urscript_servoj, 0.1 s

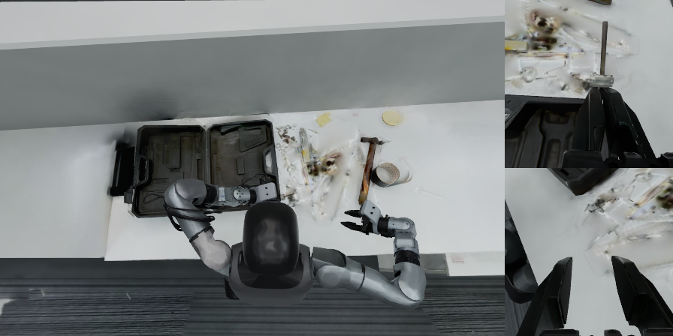R joints 37 -76 -24 0 53 -7 77, 145 -256 117, 25 76 -60, 85 -47 -25, 35. L joints -109 57 -131 -27 -77 -15 1, 212 -34 100, 12 -84 -53, -99 -14 0, 3. Camera -2 44 1022, 33 2 -94, 3 -100 -1
servoj([0.6427, -1.3225, -0.4226, -0.0087, 0.9310, -0.1195, 1.3454]) # right
rq_move(146) # right
servoj([-1.9062, 0.9966, -2.2828, -0.4784, -1.3486, -0.2702, 0.0122]) # left
rq_move(245) # left

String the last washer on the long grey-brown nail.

servoj([0.6510, -1.3152, -0.4294, -0.0029, 0.9305, -0.1236, 1.3475]) # right
rq_move(145) # right
servoj([-2.0536, 1.1592, -2.3606, -0.5875, -1.4531, -0.0985, 0.0334]) # left
rq_move(255) # left
